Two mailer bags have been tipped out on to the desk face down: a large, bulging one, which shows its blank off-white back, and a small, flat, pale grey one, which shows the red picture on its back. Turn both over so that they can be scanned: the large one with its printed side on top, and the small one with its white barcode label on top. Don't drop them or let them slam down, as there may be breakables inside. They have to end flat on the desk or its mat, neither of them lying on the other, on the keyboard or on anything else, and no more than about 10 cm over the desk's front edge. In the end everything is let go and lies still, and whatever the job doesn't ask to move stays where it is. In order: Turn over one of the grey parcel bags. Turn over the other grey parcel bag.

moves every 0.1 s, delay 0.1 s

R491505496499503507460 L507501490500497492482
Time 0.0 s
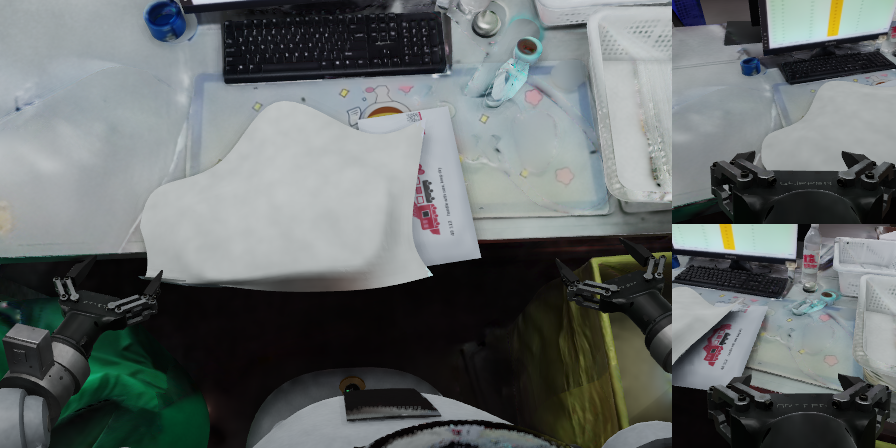C573 R592712307477560577595497531103e592669160 L421709299517558579598500479102e431662149

R482511491499507514460 L515501480501494484482
R478515490499508517460e481491487 L517505477500493482487e522474480
R477516490498508517475e488485487 L518507479500493482500e512469482
R477519487497508516487 L519511480500494482500
R476517489498508517495 L520512482500493482500
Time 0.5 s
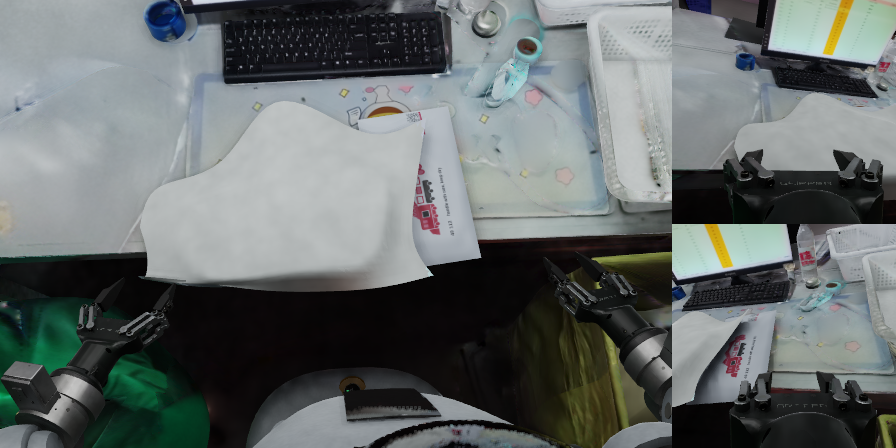C573 R582717303471554579595524518051e585667156 L431710290526549583595469489085e440654143

R476517490498508517500e489489491 L520513484500493482500e508480491
R477518491498508517500e497485491 L521513486500494481500e498478492
R475521488497507517500 L522518486499494482500
R477520490498508517500 L522517489500493482500
R478518492498508517500e495493496 L522517491500493481500e497494498
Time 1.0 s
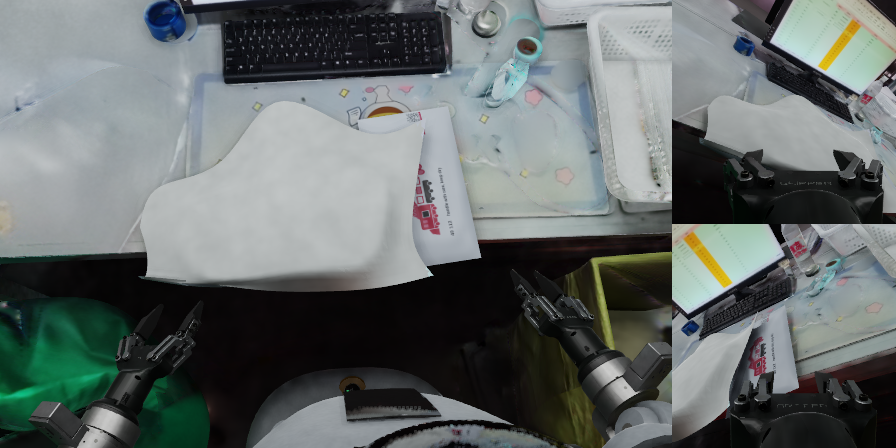C573 R570725298467547582585553504050e577664152 L443716283530538587580440499085e446649140

R478518493498508517500e504492496 L520517493501493481500e486494500
R477520492497507516500 L521521492499494482500
R478520494497508517500 L521521494499494481500
R480517497498508517500e501501501 L520519498501494481500e493511505
R481516498499508517500e510501501 L518521498500494482500e486511506
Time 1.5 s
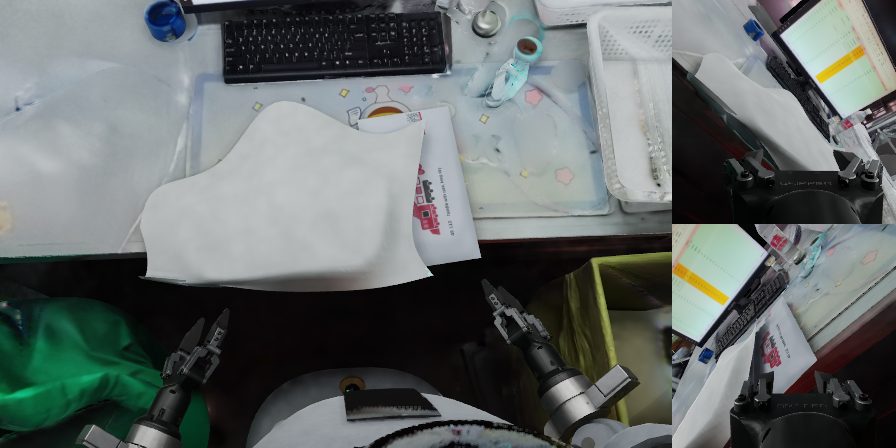C573 R560733297467539586564576490050e572664152 L453724282530525592554416505085e446651140

R481518497498506516500 L519522498500494482500
R482518498498507517500 L517521500500493482500
R485514502499508517500e503508505 L514521502500493481500e491519510
R486514502498508516500e512507505 L513519503500494482500e482518512
R490511500498503509500 L510515500500498490500
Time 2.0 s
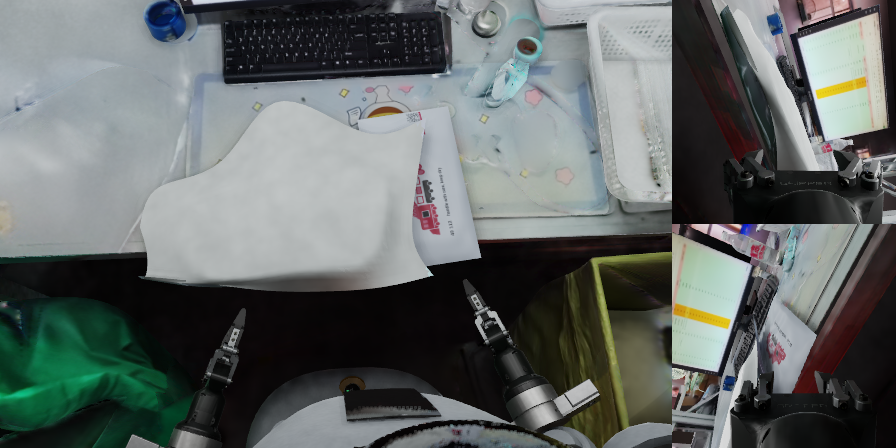C573 R553740296468532589537591480050e573666153 L461733283525514596523403508085e443659144

R492508502499503508500 L507512501500497491500
R494507504499504510500e513506505 L504511504500496489500e487512510
R493507503499504510500e519505506 L506511504500497489500e480512511
R494506501499502505500 L505509501500499494500
R495504502500502505500 L504507501500498495500
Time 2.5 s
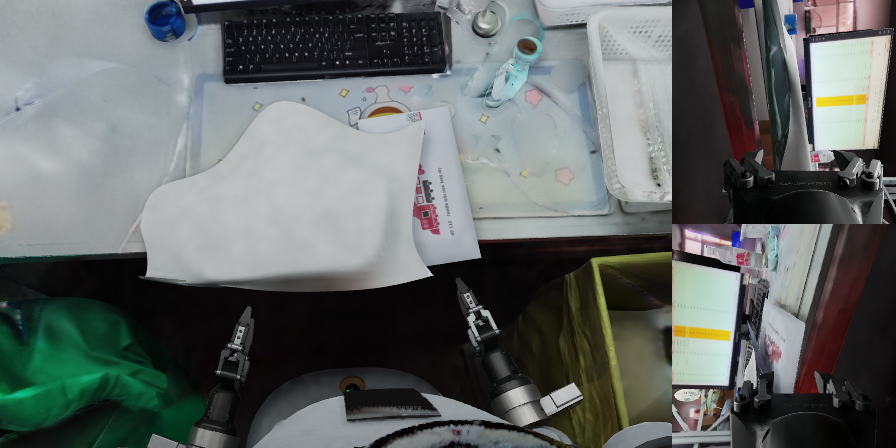C573 R550743297469529590522595477050e579669156 L463738284523509597506401508085e437665148

R498503503500503506500e519504506 L501506502500497494500e487507508
R498504503499503506500e527503507 L502506503500498494500e482507510
R495505502499501505500 L503506502500499494500
R495504503500502505500 L502505502501498494500
R497503503500502505500e516504507 L502506502500498494500e493508508
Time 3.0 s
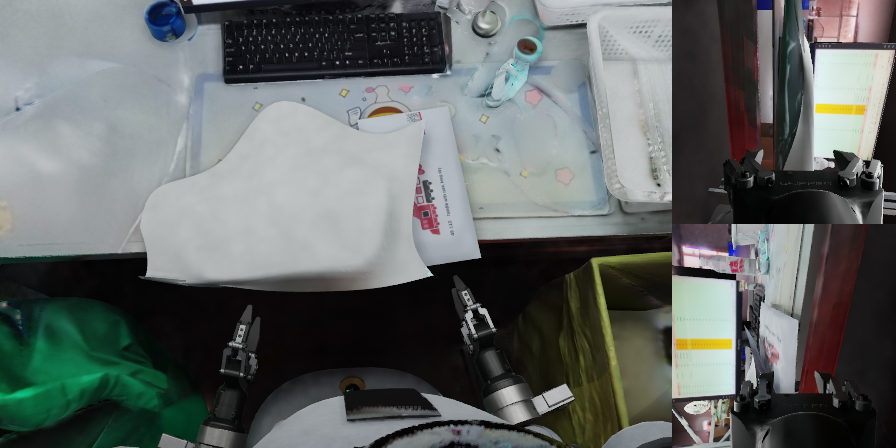C573 R549745299471527592511596475050e585670158 L464740286519506598495400507085e434668151

R498502501500501503500e518502506 L501504501500499497500e490504506
R497501500 L502501500
hold
hold
hold
